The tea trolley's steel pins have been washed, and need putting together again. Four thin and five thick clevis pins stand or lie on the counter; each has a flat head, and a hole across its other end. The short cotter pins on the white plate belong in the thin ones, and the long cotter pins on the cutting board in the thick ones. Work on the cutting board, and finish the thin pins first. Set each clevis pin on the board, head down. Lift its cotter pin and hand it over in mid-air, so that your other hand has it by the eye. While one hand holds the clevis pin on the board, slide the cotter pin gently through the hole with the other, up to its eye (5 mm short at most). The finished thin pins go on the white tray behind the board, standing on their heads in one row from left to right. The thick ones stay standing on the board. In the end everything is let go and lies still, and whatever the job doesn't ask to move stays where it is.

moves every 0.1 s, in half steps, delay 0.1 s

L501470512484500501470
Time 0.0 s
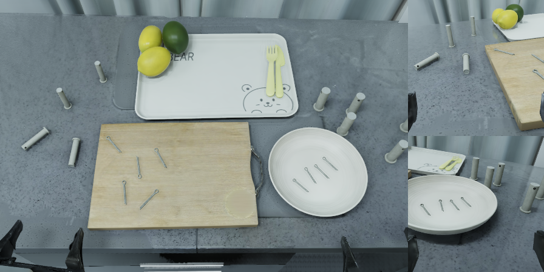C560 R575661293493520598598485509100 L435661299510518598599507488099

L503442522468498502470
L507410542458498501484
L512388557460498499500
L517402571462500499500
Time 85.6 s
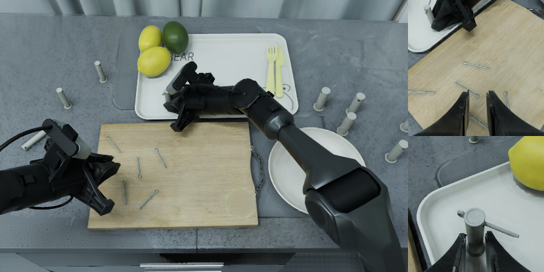C560 R482674373427557538546500589022 L463646321554566552569501428012

hold
hold
hold
hold
R519490489 L479498521498500502518
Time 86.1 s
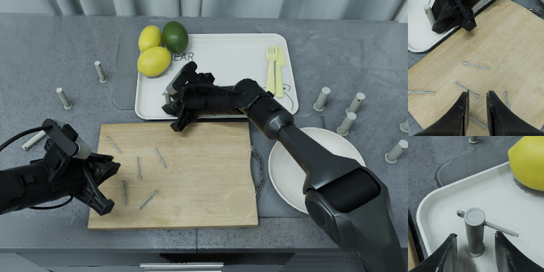C560 R482674373427557538546500589031 L463646321554566552569501428012

R539482479 L459494543496500506518
R541478481 L459496543496500506509
R545468483 L455506541494500506500
R547468479 L447514542495502508500
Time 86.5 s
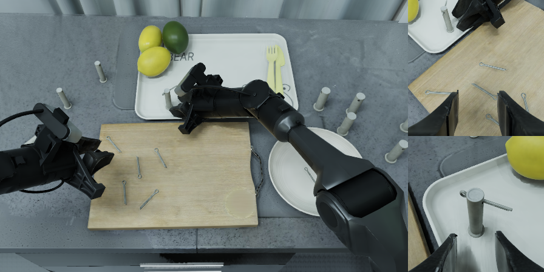C560 R488672371428558538546500589031 L458645328551568553570503429029

R541474477 L450514535494502506500
R546468475 L450516531494502506500
R552460471498500500500 L450516527494502504500
R558456468 L446518528494502504500
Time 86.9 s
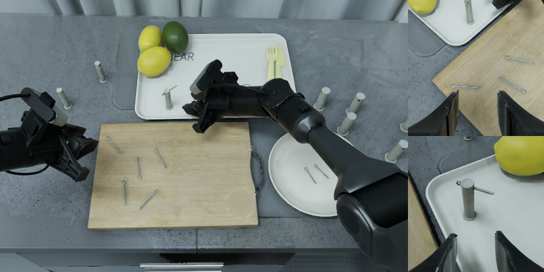C560 R496666368428557540548498588031 L450647335548571552571504430029

R562456462496502498500 L446518526494504502500
R563464458 L445518522496504502500
R565470454494502496500 L445516518496504500500
R546484465494502498500 L464510508
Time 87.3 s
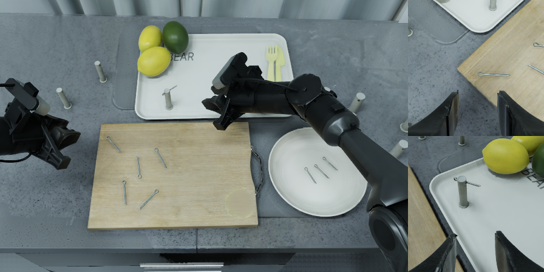C560 R507657364430557544551497586031 L439650341545573551571505430029

R546488463492502499500 L466508506
R549492457490504497500 L464510506498504496500
R561490448490504497500 L452512509
R544498461490502499500 L468506504
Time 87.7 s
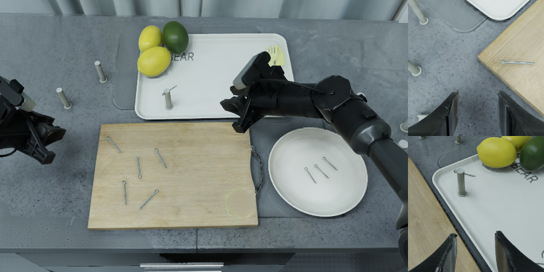C560 R516650358433558546554496584031 L431654345544574551572505431029

R543502457490502499500 L470504500498506496500
R547506451488504497500 L468506498498506496500
R556504442488506497500 L460508499498506496500
R541510457490504497500 L472504496500506496500
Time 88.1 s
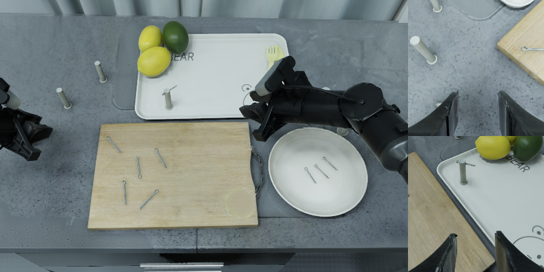C560 R524646351435559548557496582031 L423657348543575550572505431029

R539516455488504497500 L478502493500506494500
R543522449486506497500 L479502491500506494500
R552522438486508497500 L475502492500504494500
R537524455486506499500 L487496489502504494500
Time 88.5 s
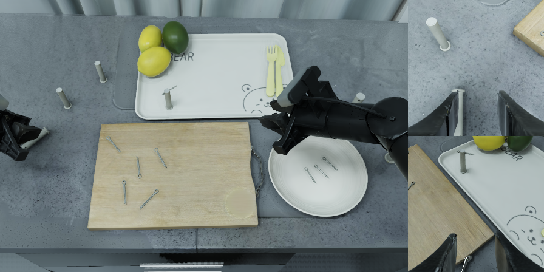C560 R533642342438561550560495580031 L416660349543576549572505431029

R535528454486506499500 L487496489501506492500
R539534447484508497500 L485496489501506492500
R535536452484506497500 L487496489501506492500
R531538456484506497500 L489494487501506492500
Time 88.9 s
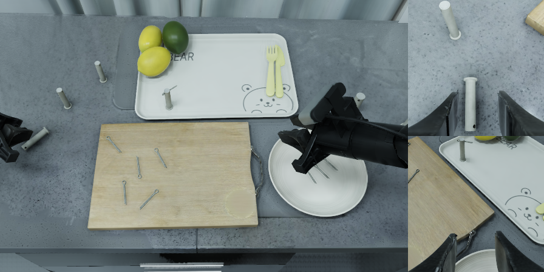C560 R540641333442562553564494577031 L411663350543576550572505431029

R527540460484506499500 L493492486501506492500
R522542468484504499500 L497490486501506492500
R516542475484504499500 L499490486501506492500
R515542479484504501500 L503488486501506492500
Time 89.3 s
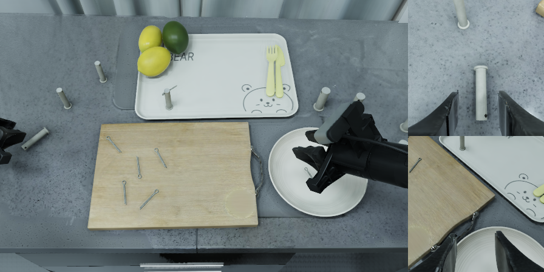C560 R544641326445563555566493574031 L407665350543575550572504431029

R513542483484504501500 L503486486501506492500
R511542487484502501500 L507486486501506492500
R507542491484502501500 L507486486501506492500
R507542491484502501500 L509486483501508492500
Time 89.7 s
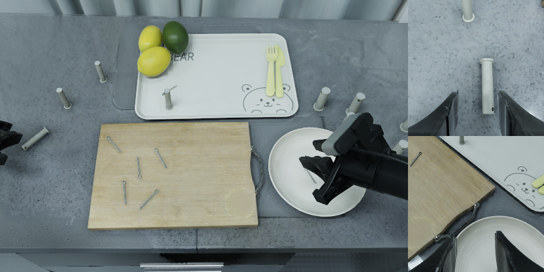C560 R547641322447564556568493573031 L405667350543575550572504431029

R504540496484502501500 L511482485501508492500
R504540496482502501500 L513482485503508492500
R506542496482502501500 L515484485501506492500
R504542498482500501500 L515484485501506492500
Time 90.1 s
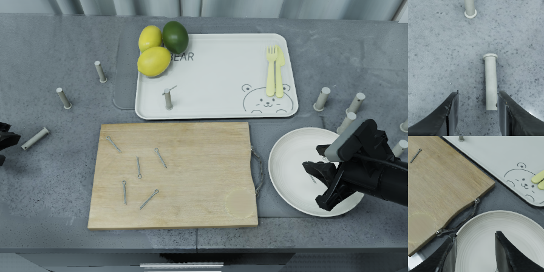C560 R548642320448564556569493572031 L403668351544575549572504431029

R502540502484500503500 L517482483501506492500
R500538506484500503500 L517480483501506492500
R499538508484500503500 L519478485501506492500
R497536510484498503500 L519480485501506492500
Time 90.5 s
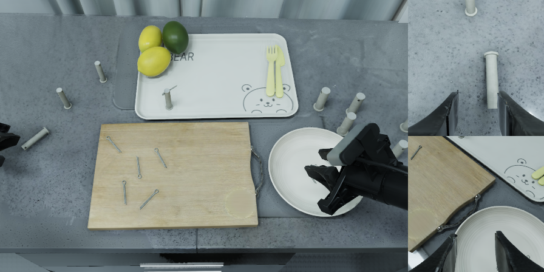C560 R549642319448565556570493572031 L403668350544575549572504431029

R497536510484498503500 L519480485501506492500
R499534508486500503500 L517480487502506494500
R498524506490500503500 L513484489
R498514504 L510490493
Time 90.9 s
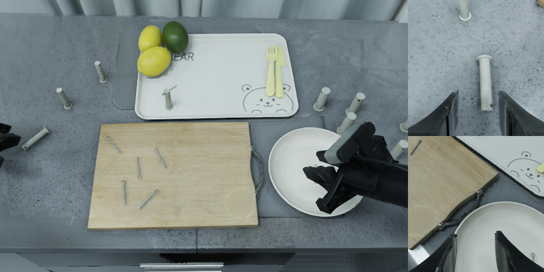C560 R549646319448567553569497572031 L404667349547574549570502429029

R498506502 L504496496
hold
hold
hold
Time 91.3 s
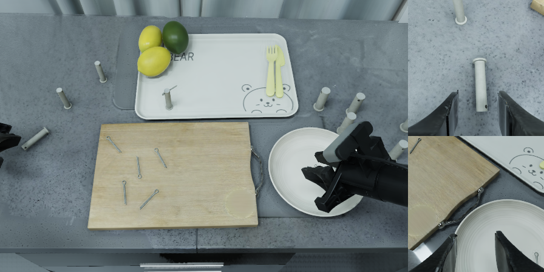C560 R548647320447568552570499572031 L405666349548573548570502429029

hold
L502506502
L504512504
L504516506500498500500
L505520508
L503522510
L503522510
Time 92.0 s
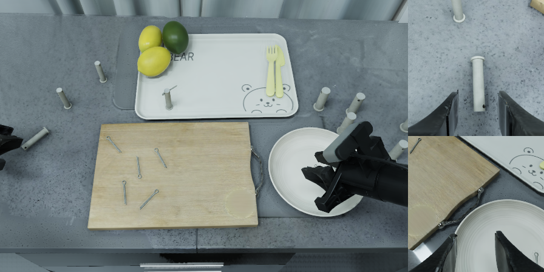C560 R548647320447568552570499572031 L406667348548573549571501429029

L505520510500498500500
L505522510
L505526510
L507528512
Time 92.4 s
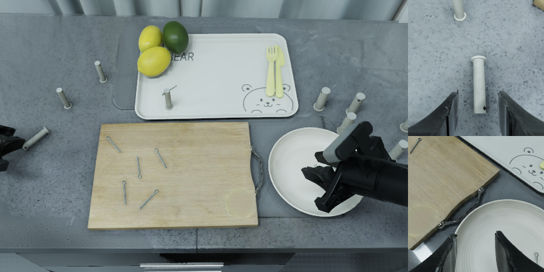C560 R548647320447568552570499572031 L406669349547573550571502430029

L507528512
L507528510500498502500
L505528510
L507528510
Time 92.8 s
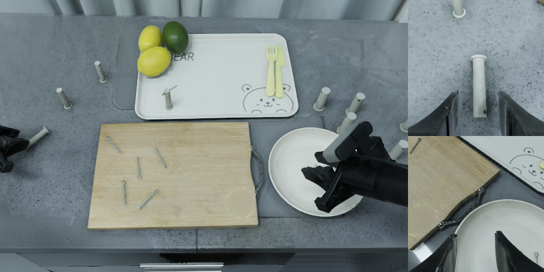C560 R548647320447568552569499572031 L407672350547573550572502430029

L507528510
L507524508
L505524508
L505524508
